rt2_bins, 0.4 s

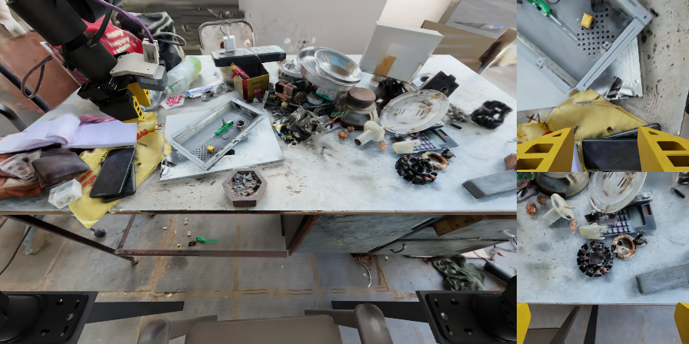R 280 -478 312, 51 1 -86, 1 -100 0, 93. L 355 243 199, 10 -21 -97, -99 -8 -9, 39. Camera 23 -3 440, 58 0 -82, 0 -100 0

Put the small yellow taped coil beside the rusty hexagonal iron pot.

0 128 128 128 128 128 128 0 146 102 105 132 132 100 160
